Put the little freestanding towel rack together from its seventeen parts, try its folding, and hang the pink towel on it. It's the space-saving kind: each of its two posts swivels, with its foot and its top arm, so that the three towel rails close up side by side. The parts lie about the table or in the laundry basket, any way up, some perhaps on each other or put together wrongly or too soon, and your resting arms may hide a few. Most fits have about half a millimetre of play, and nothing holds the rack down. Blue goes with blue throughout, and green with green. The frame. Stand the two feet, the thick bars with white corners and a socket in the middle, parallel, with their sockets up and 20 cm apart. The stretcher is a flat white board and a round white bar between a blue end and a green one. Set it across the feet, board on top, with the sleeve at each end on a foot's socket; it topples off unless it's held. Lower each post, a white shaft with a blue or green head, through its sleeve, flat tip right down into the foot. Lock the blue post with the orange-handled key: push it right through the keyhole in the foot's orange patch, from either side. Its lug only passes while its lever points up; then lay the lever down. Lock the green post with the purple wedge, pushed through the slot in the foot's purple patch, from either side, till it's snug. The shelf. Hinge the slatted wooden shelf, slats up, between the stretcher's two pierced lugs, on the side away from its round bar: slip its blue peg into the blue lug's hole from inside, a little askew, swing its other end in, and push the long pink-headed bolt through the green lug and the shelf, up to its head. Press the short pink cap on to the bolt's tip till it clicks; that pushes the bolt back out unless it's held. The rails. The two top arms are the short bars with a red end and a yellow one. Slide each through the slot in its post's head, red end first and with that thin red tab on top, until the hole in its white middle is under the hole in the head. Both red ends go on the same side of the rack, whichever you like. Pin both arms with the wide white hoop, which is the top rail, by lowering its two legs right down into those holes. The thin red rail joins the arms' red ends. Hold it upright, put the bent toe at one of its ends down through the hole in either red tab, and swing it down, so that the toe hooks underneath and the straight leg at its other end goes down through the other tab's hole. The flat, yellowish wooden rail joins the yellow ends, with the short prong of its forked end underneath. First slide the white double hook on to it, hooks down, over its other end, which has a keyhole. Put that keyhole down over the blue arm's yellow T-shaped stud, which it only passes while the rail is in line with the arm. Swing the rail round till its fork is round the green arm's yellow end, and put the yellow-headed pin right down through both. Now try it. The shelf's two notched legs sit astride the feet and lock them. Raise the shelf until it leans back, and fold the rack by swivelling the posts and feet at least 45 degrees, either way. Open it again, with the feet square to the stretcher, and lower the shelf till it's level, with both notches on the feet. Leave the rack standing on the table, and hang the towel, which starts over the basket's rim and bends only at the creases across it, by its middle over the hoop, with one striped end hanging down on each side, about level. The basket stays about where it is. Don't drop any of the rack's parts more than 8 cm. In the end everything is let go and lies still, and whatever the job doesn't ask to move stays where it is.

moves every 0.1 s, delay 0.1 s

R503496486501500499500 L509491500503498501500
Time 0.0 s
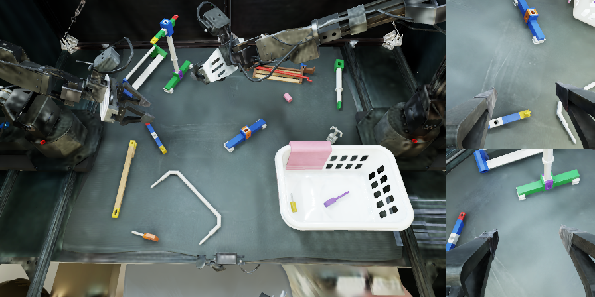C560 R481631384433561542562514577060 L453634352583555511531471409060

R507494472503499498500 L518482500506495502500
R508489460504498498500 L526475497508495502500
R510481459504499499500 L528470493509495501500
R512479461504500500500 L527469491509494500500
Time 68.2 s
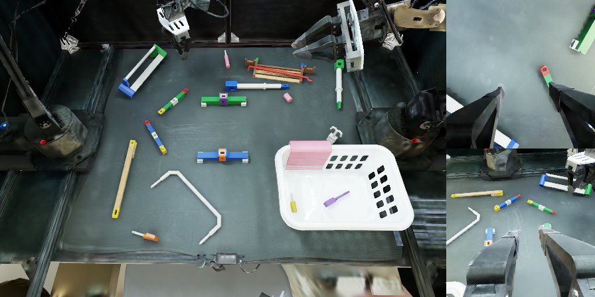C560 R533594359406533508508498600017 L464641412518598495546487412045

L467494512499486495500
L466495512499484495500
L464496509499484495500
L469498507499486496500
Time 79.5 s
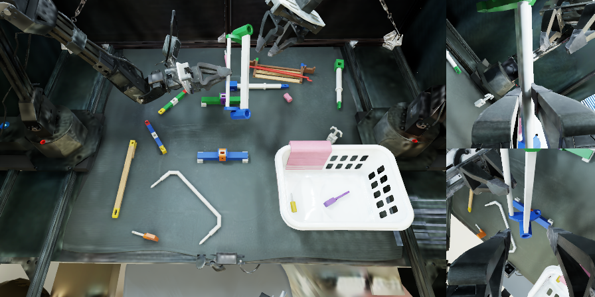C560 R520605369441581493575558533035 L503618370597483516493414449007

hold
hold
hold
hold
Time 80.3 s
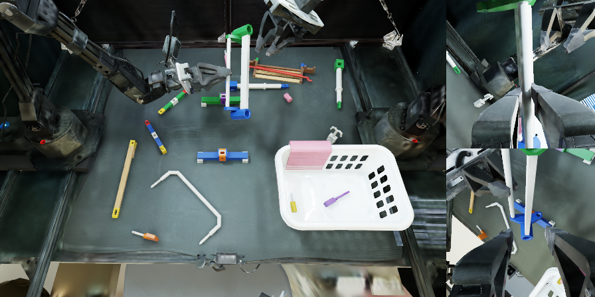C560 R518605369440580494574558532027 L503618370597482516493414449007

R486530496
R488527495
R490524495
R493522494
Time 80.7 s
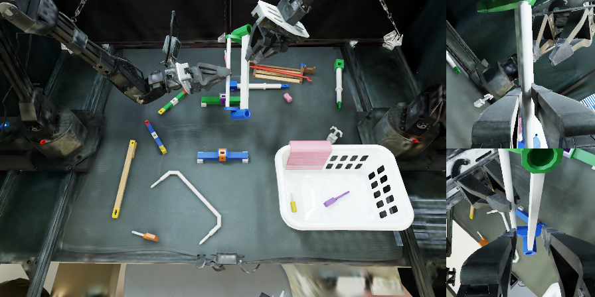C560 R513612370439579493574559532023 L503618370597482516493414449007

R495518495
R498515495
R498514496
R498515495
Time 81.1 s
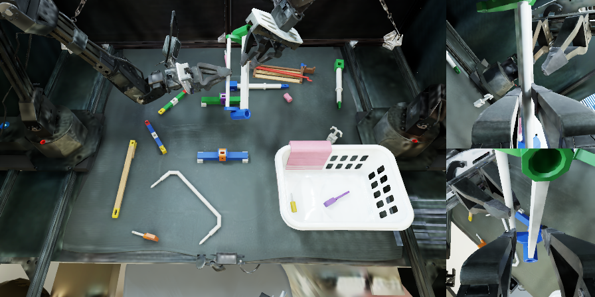C560 R510615370439579493574559532023 L503618370597482516493414449007

R497515495
R497515494
R498514495
R500512495
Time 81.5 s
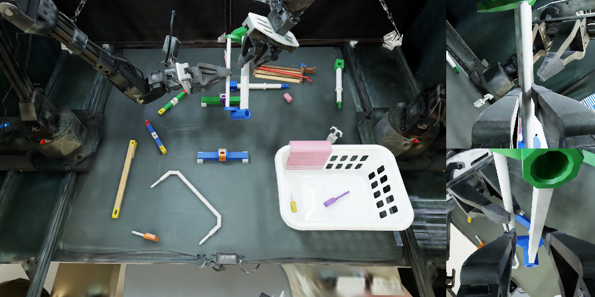C560 R509617369439579493574559532023 L503618370597482516493414449007

R502510495
R502509495
R502508495
R502508495
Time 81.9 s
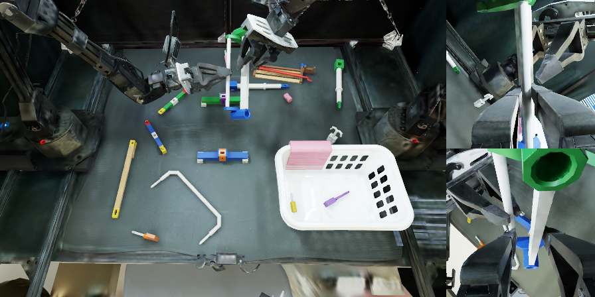C560 R508618369439579493574559532023 L503618370597482516493414449007

R502507497
R502504498
R501502499
hold
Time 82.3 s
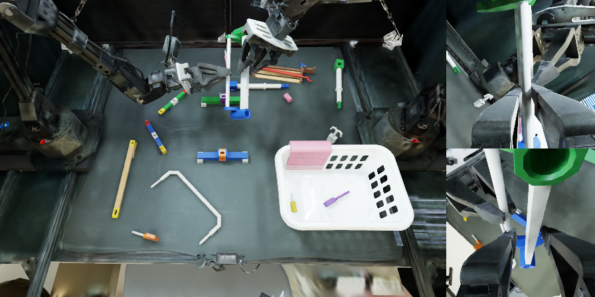C560 R509620368441580492574558533023 L503618370597482516493414449007

hold
hold
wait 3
R500500500500500501477
R500500500500500501477
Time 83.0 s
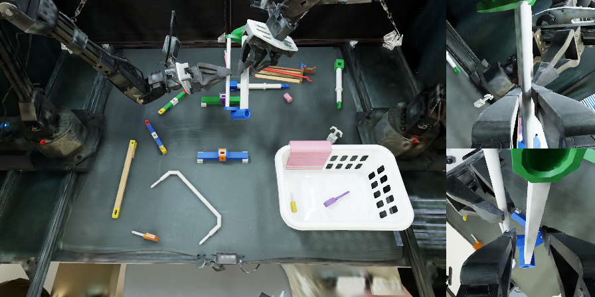C560 R509620368441580492574558533017 L503618370597482516493414449007

R500499501500500500490
R499498500500500500493
R499498500500500500493
R500499500500500500493
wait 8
L500499499500500500514
L500500500500500500514
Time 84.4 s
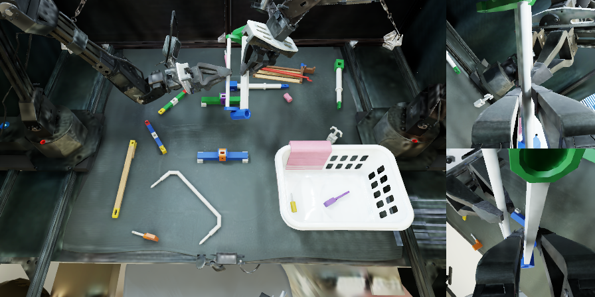C560 R509620368441580492574558533008 L503618370597482516493414449008

L499500500500500500511
hold
hold
hold
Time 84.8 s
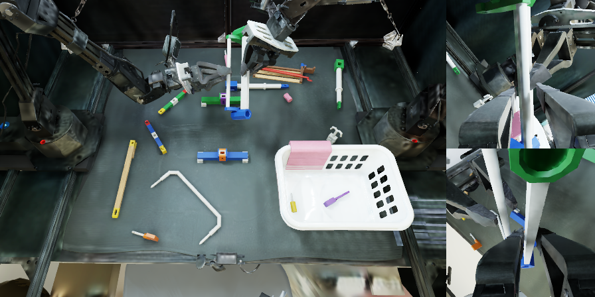C560 R509620368441580492574558533008 L503618370597482516493414449019

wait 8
L487503498
L474506495
L466504491502501501500
L463503487503502503500
L477495480508505508540
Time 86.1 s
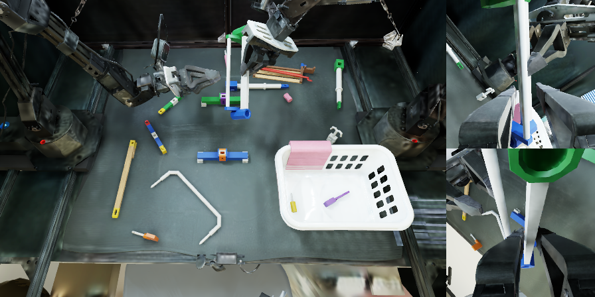C560 R509620368441580492574558533008 L494619368597483516494415448019

L492489473512508512540
L499486471515509514527
L498487470517509514508
L496486474518508513500
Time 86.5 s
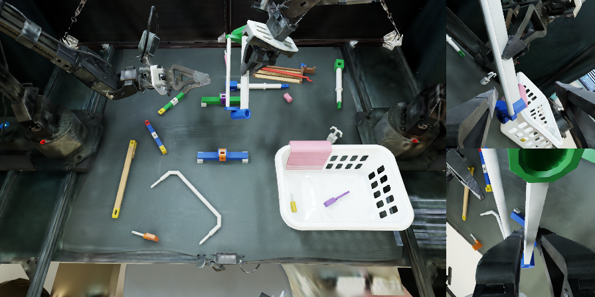C560 R509620368441580492574558533008 L490615360600494506500423436059

L494484477518507512500
L497488485512505507500
L501494493505503503500
L504499497
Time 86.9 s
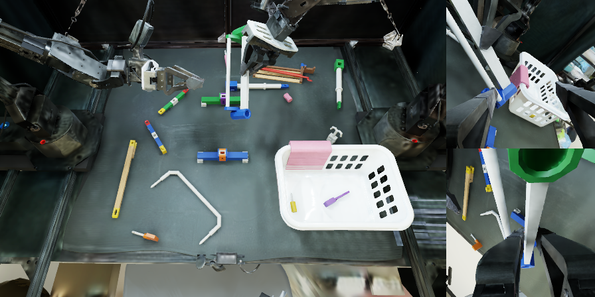C560 R509620368441580492574558533008 L487610354600506500504436423059

L504499498
L505498499
L505498499
L504500499
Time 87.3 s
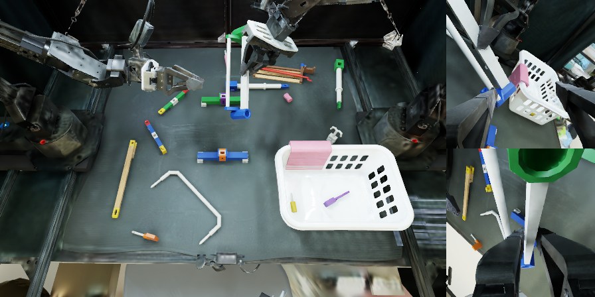C560 R509620368441580492574558533008 L487610353600507499503437422059

L502501499
L501501499
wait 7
R498500485
R497500470
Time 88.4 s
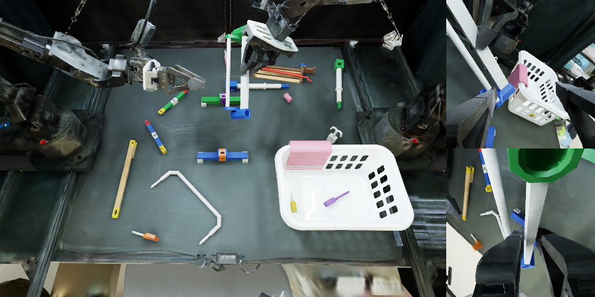C560 R509620368441580492575558532008 L488610353600507498503437423059

R498501469
R501503465
R503505464
R503504470
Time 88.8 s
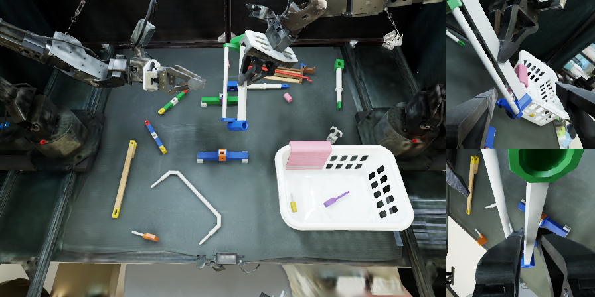C560 R507619357440580492574559532008 L488610353600507499503437423059

R504503467 L501506504494498503486
R505503466 L501511507488496507486
R505503470 L501510508489496507492
R504504482 L501510511488495507500
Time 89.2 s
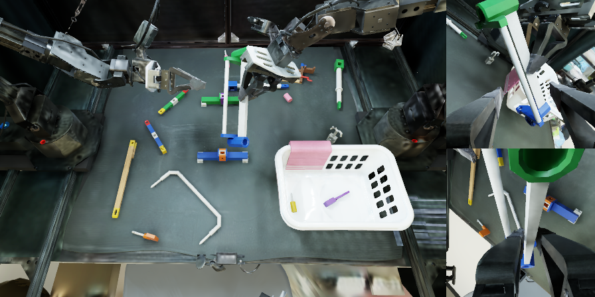C560 R508619346440580492574559532008 L488612354599511500508430429047

R504504496 L501513513486494508500
R504504502 L500514516484492510500
R504505503 L500516516483491510500
R504504502 L499515515483491510500
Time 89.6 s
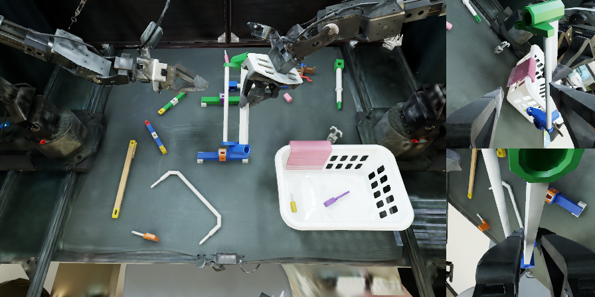C560 R508619342440580492574559533008 L489617357597522504521419445046

R504504502 L498514516483491510500
R502503502 L498514517484490510500
R501503501 L499514518485489509500
L502512518485488509500
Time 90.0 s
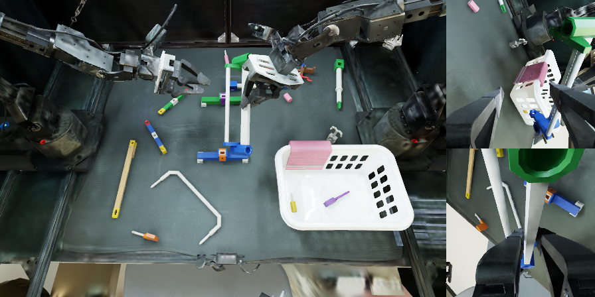C560 R509620343441580492574558533008 L488622362593535508536412467046

L503511519484487509500
L506510520485487508500
L506509521485486508500
L508509522485486508500
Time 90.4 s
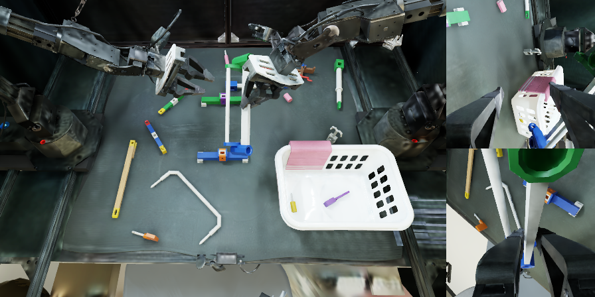C560 R509620343441580492574558533008 L489627367587547514548413492046

L509508521485486508500
L510507522485485508500
L510507522486485507500
L512506522486484507500
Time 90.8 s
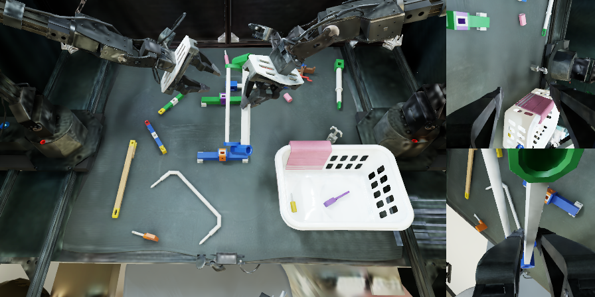C560 R509620343441580492574558533008 L493630373579558518555419518046

L513506522487484507500
L513506523488485508500
L513505523488485507500
L513505523487484507500
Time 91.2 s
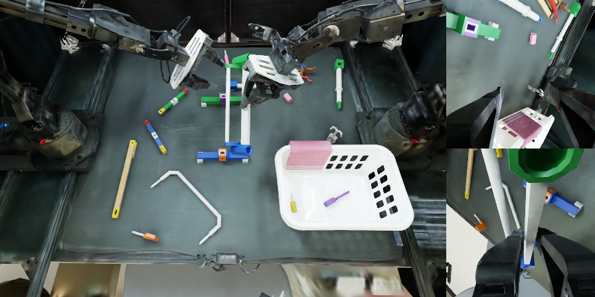C560 R509620343441580492574558533008 L498633380570568521556429543046

L514505522487484506500
L513506522487484507500
L515505521487484506500
L514505521487483506500
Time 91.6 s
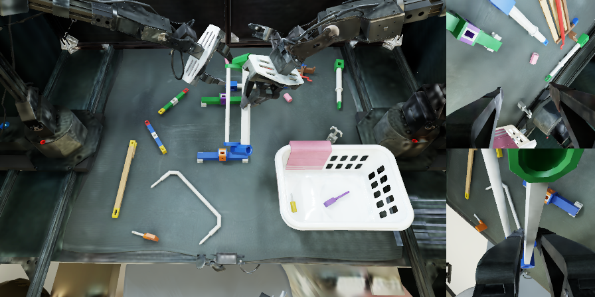C560 R509620343441580492574558533008 L503636386560577521551443564046

L514505520486483506500
L513506519486483506500
L512506519486483506500
L511506518487483507500
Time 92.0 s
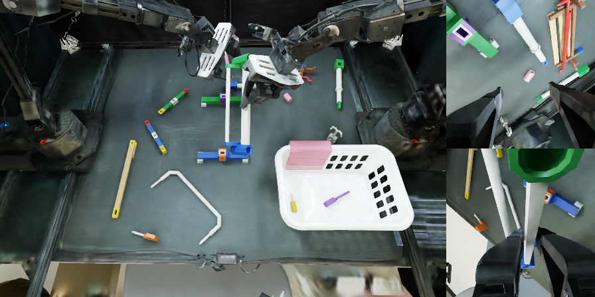C560 R509620343441580492574558533008 L509640392549585518540459582046

L510505518487483507500
L509506516487484507500
L507506516487484507500
L504500512492489504500
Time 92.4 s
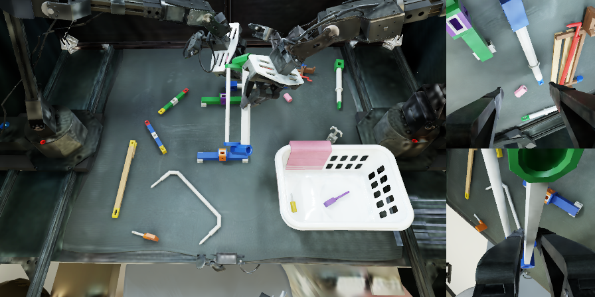C560 R509620343441580492574558533008 L513645396538592512525477594046

L502499510493490503500
L502499510493489503500
L502500510493489504500
L501497508495493503500
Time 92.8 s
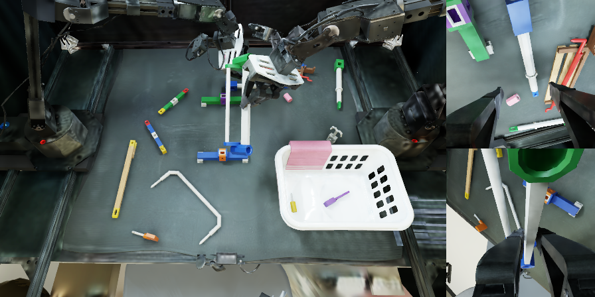C560 R509620343441580492574558533008 L515648399531595507514488598046

L500496508495493502500
L500496508494492502500
L500498509494491503500
L500498509494490504500
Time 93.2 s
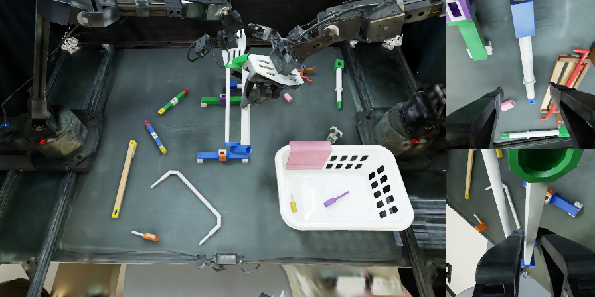C560 R509620343441580492574558533008 L515650400527596503506495600046

L499495507496493502500
L499492504498497500500
L498491504
L498490504
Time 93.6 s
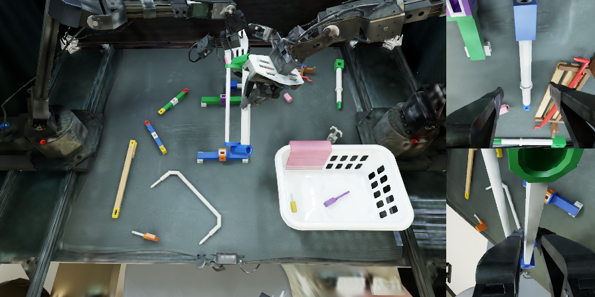C560 R509620343441580492574558533008 L516652401524597500500500600046

L497491504
L497491504
L498490504
L499491503
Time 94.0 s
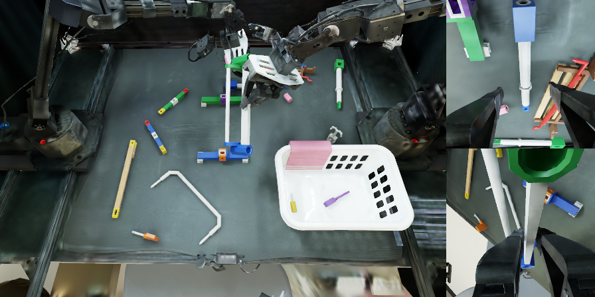C560 R509620343441580492574558533008 L515652402523597500500500600046

L500491501
L501493500
L501495500
L501497499
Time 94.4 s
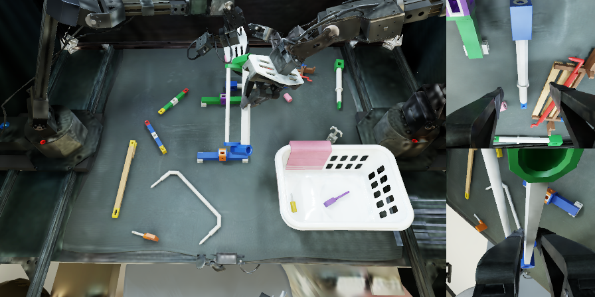C560 R509620343441580492574558533008 L515650402524597500499500600046

hold
hold
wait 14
L504514500500500500491
L507526500500500500491
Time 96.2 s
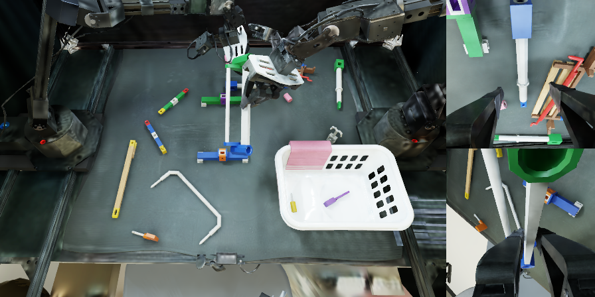C560 R509620343441580492574558533008 L515649402525597500499500600044

L506534500500500501495
L505536498
L503534497
L502531496499500503500
